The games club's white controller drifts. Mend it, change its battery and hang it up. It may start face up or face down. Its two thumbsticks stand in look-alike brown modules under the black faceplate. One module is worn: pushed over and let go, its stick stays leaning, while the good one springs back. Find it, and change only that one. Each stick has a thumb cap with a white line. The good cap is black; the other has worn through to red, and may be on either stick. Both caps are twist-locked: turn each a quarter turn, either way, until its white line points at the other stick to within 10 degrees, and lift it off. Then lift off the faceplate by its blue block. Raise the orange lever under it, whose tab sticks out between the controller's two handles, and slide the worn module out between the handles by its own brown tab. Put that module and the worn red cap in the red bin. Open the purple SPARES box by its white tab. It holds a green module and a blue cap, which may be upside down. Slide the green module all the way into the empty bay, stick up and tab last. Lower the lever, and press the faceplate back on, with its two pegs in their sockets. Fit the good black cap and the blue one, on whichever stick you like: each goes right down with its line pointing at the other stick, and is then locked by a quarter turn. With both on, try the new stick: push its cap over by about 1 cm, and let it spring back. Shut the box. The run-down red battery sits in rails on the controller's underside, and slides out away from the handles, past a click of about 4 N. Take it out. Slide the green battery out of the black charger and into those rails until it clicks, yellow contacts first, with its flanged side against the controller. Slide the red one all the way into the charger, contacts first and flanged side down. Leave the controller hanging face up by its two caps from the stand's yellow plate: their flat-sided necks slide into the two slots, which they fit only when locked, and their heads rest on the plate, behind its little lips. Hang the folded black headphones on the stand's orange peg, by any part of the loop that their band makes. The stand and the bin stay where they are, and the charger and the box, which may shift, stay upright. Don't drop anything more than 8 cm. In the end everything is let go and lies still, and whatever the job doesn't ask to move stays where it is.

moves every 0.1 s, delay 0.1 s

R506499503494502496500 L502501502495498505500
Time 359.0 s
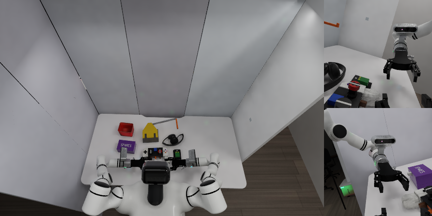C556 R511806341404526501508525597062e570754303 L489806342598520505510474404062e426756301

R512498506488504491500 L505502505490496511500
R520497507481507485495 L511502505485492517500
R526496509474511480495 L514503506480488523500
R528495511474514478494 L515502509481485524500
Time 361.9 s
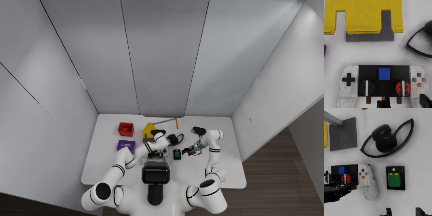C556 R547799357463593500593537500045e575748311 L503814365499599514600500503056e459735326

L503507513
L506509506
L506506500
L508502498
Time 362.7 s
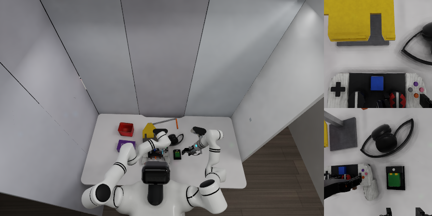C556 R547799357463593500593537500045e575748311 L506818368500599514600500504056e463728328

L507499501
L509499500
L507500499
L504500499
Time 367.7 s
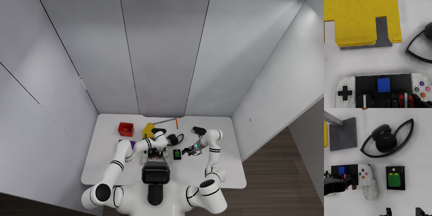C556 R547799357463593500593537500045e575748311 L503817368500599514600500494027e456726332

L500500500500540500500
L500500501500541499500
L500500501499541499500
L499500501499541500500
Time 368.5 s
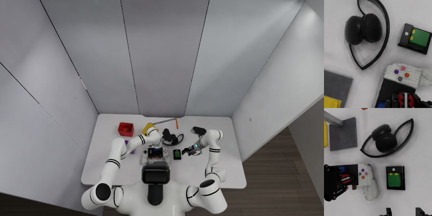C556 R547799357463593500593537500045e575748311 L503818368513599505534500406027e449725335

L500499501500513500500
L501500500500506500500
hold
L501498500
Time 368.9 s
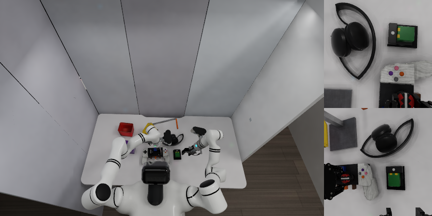C556 R547799357463593500593537500045e575748311 L503817368514599502509500400027e450723335

L501495500
L501489500
L501484500
L501481500
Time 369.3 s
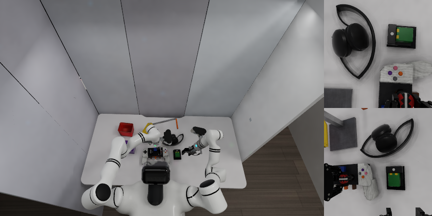C556 R547799357463593500593537500045e575748311 L503815368514599502509500400027e450722335

L501481500
L500489501
L500496501
hold
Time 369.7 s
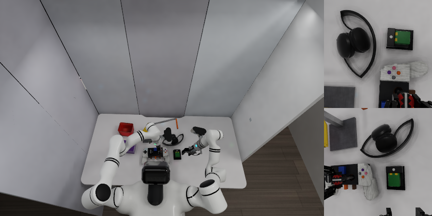C556 R547799357463593500593537500045e575748311 L503809368514599502509501400027e448720337

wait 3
R490502500501500498500 L489496502501493501500
R480504499502500497500 L477493505503486502500
R460508498503499495500 L456490510507477503500
R448510499505499492500e476509497 L443486513510470503500
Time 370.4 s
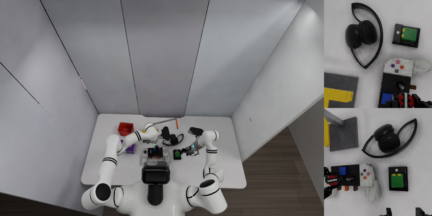C556 R544800357465594502594535500045e573749310 L499807369513599505520502402027e444719337

R440509499506498492500e474506499 L436487518511469502500
R445509500506499492500 L438488521511469500500
R443509500506499492500 L442492525510471499500e463510486
R441508499506498492500 L445495530510473499500e470512485
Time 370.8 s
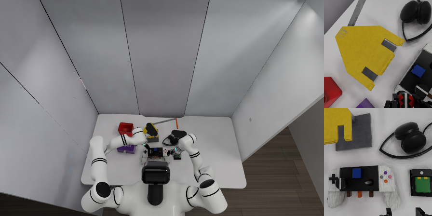C556 R520805357480598509598520502045e560752311 L475801376505597525565516426027e423720335

R442508498506498492500e474487519 L449500533510475498500
R443508499506499491500 L454502538510477496500
R451507502506498492500 L456504543510478495500
R453504501505497493500 L456506545510478496500
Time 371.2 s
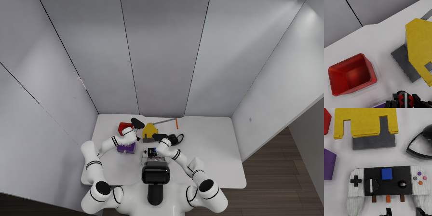C556 R498810356493598517600507503045e547747318 L455801392498592540588521457027e414724330

R467503500503498495500e474472521 L458506546510479495500
R478499501503498497500 L461506545510480494500
R492499502 L465509539509483494500e506515494
R496500500 L471512534508486494500e509516496
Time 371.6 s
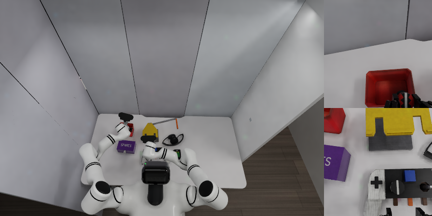C556 R486811356499598521600500504045e538737325 L438802411491585551598517488027e412727328

Re503489510 L484523520505491496500
Re505487513 L495527510502496499500
R501497504 L502529504
R501499503 L503528504
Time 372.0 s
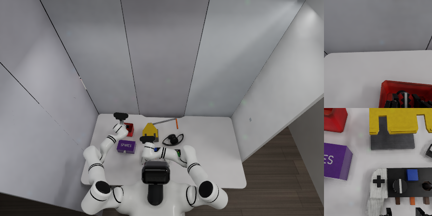C556 R486811356499598521600500505045e538734328 L431811419488583555599514501027e417732327

L504529504
Re504486512 L504529503
Re504486511 L505517502
R500497504 L505505500
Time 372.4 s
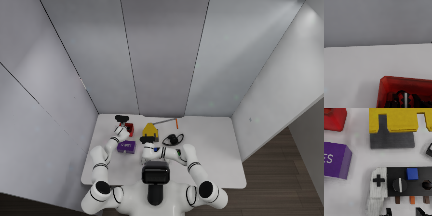C556 R486811356499598520600500505045e538732329 L431821421488583555599514501027e424734328

L503500501
R501501497
R501501498
hold
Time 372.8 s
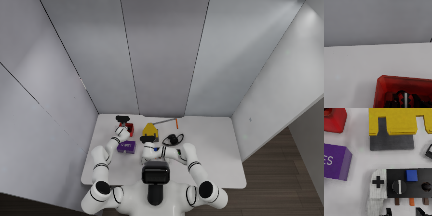C556 R486811356499598521600500505045e538731330 L431822421488583555599514501027e425735328

hold
hold
hold
hold
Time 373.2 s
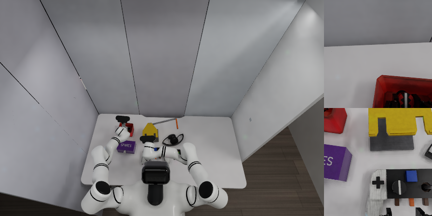C556 R486811356499598521600500504045e539731330 L432822421488583555599513501027e425735328

R499502509 L500500500500501500516
R499504518 L500500500500501500516
R499507525 L499500500500500499511
R498509527e493488505
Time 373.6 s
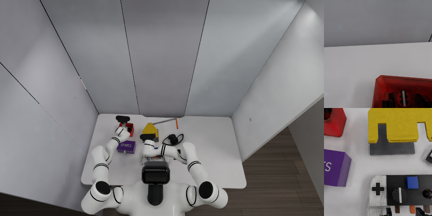C556 R486812361499598521600500505045e538730331 L432822421489583555599513500041e424735328

R498512517e494490504 L499484498
R498512508 L500469495
R499508502 L497464492499500500500
R499503499 L495468487498499499500
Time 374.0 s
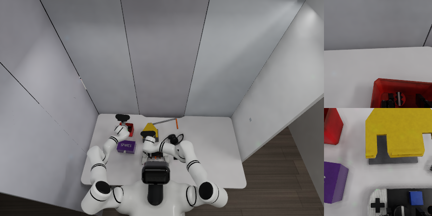C556 R486817368499598521600500504045e535727331 L433814420490583555599512499042e419733327

R499501499500499500494 L501476472494500494500
R499501499500499500494e500493504 L505484458490502491500
R499501499500499500488e499491505 L506491447486502489494
R498498502500500501488 L509493443485501487494e478503482
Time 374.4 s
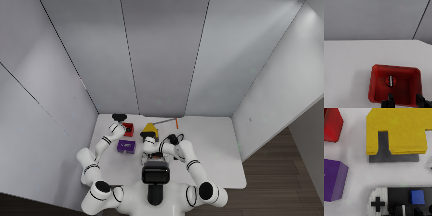C556 R485818367499598521600500505038e535726332 L436805406500589546600502497041e408730323

R500500500500500500488 L511494441484501486491e481506480
R501501499500500500488 L512497438483502486494
R501501499499500500488 L513495439484502487492
R501501499499500500488e499491504 L513494440484502487495
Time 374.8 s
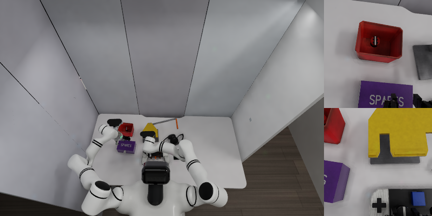C556 R485817368499598521600500505027e535725332 L441802382519595524598481497031e401731316

R501501500500500500494e498491504 L512494444485502488494
R501500499500500500494 L511494449486502489500
R501500499500500499494 L508496464490502492500
R500501499500500499504 L504497478494501495500e500506493
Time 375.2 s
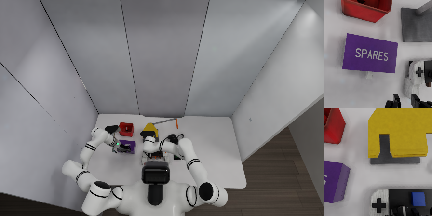C556 R485817368499598521600500506027e535723333 L446800360535594504594465500024e396732311

L502498490498501498500e502505497
L502500496
hold
hold
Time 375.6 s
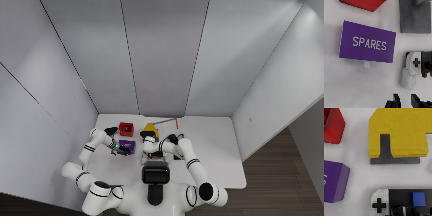C556 R485817368499598521600500506027e535723333 L447799356537593500593463500024e396733309

hold
R501500499499493500500
R501500499499486500500
R501501500500475500500
R500501501500466500500
R501500501499464501500
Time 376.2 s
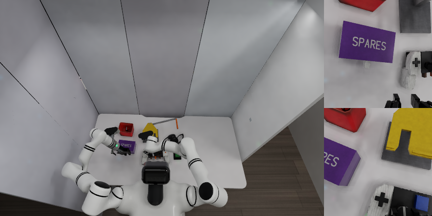C556 R485817367493598520593499536027e539723335 L447799356537593500593463500024e396733309

R501500499499464501500
R502501500500465501500
R501501500500464500500
R501501500499464500500
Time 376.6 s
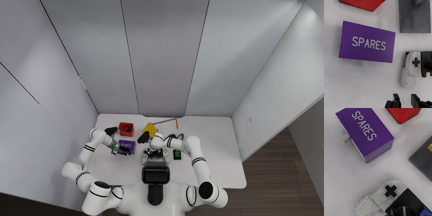C556 R484817367484598514564500577027e546722336 L447799356537593500593463500024e396733309

R502501500499465500500
R502501499499469500500
R501501499500473499500
R501501499500482499500
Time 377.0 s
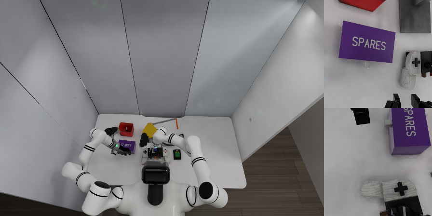C556 R485817367479598502509500600027e545721337 L447799356537593500593463500024e396733309

R501501499500489500500
R501501499500495500500
hold
R501498500
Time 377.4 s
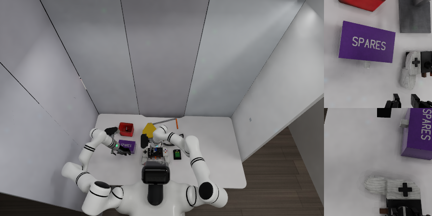C556 R485817367478598499494500600027e543721336 L447799356537593500593463500024e396733309

R501496500
R500489500
R499483501
R500480502
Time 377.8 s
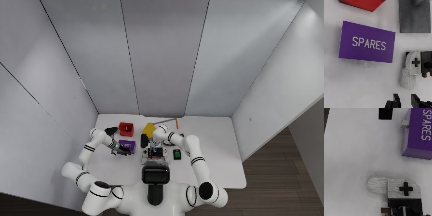C556 R485815366479598499494500600027e544720337 L447799356537593500593463500024e396733309

R500480503
R500488503
R499495502
R499498501
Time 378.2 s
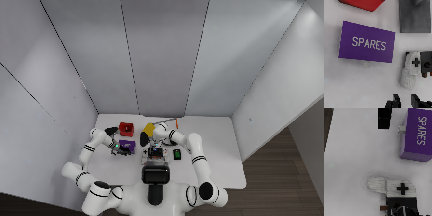C556 R485809367479598499494500600027e545717338 L447799356537593500593463500024e396733309

R499498501
R499498501
R499499501
R500499501
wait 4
R510499496
R521498492
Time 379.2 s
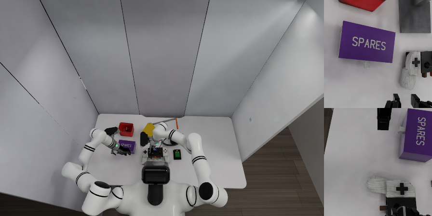C556 R485808366479598499494500600027e547717339 L447799356537593500593463500024e396733309

R533499491
R537499490
R539498490
R529499495
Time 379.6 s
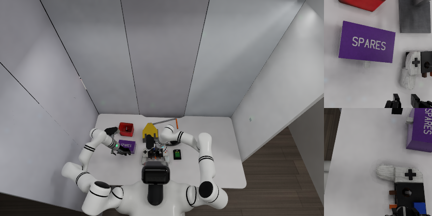C556 R496807361478598499494500600027e560717339 L447799356537593500593463500024e396733309

R528499494
R531498489
R538499489
R528500494e524504490
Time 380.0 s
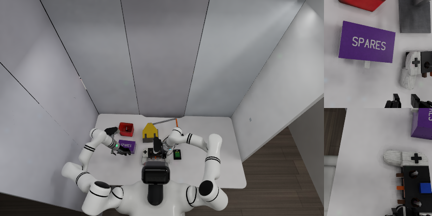C556 R507806356478598499494500600027e573716336 L447799356537593500593463500024e396733309

R526506493e522508488
R529510489
R532512489
R526520492
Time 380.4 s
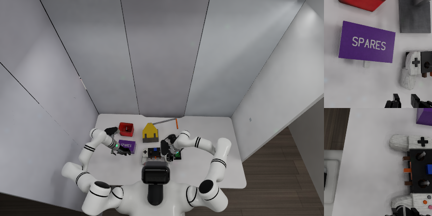C556 R517808353479598499494500600027e582718332 L447799356537593500593463500024e396733309

R522528493
R519529492
R512520495
R507517497
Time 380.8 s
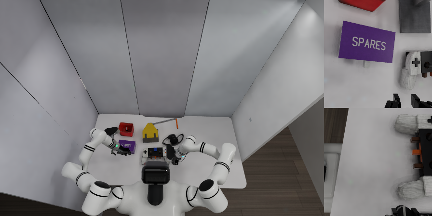C556 R527818349479598499494500600027e589722326 L447799356537593500593463500024e396733309

R505519498
R505519496e499515492
R503515497e498514492
R503511498
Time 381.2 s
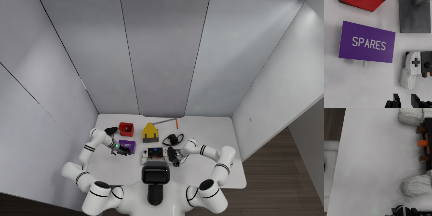C556 R529825348479598499494500600027e589726323 L447799356537593500593463500024e396733309

R501509499
R500508500
R500507499
R501507499
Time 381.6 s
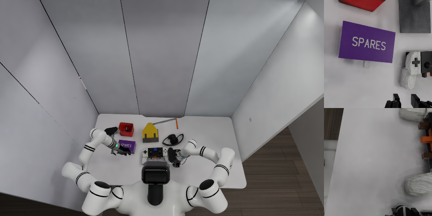C556 R529828348479598499495500600027e589729322 L447799356537593500593463500024e396733309

R501505499
R501505499
R501506500
R501506499
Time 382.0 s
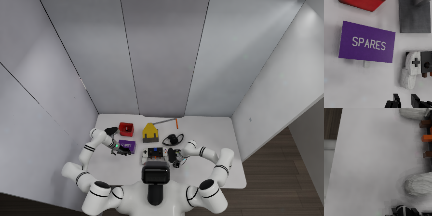C556 R529830348479598499495500600027e589730322 L447799356537593500593463500024e396733309

R500504499
R500502499
R500502499499500500516
R500502499499500500515
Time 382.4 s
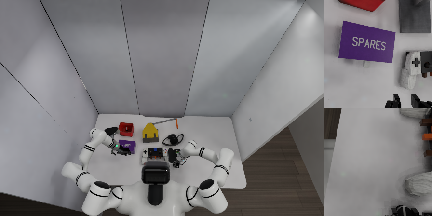C556 R529831348479598499495500600029e588730321 L447799356537593500593463500024e396733309

R500501499500500500510
hold
hold
hold
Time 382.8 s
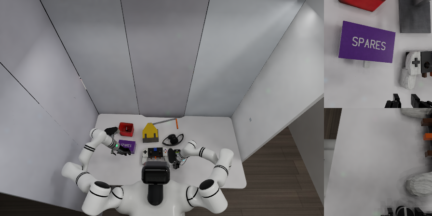C556 R529831348479598499494500600041e588730321 L447799356537593500593463500024e396733309

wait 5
R501491501500501499500
R502482501500502499500
R490475508500515498500
R480473512498528497500
R466472516499533497500
